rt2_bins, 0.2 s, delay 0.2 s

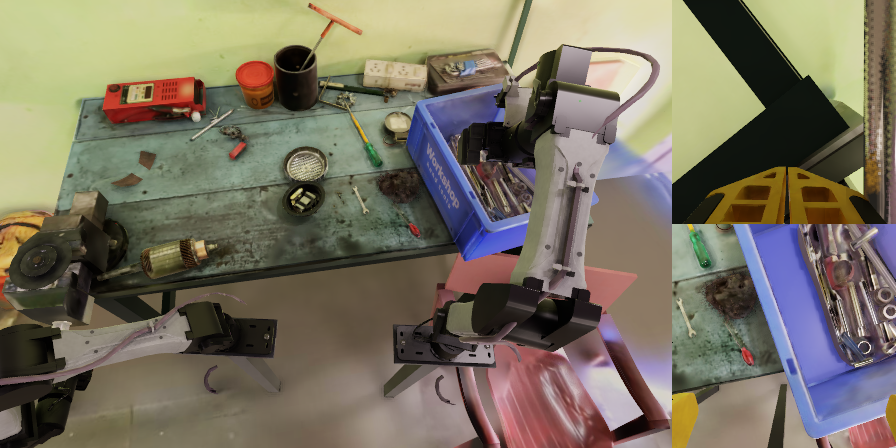R 268 -272 306, 47 0 -88, -1 -100 -1, 94. L -21 584 -53, 89 28 -36, -1 80 60, 0. Camera -189 2 846, 49 1 -87, 4 -100 1

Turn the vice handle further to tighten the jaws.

0 128 128 128 128 128 128 0 125 150 154 127 128 128 255
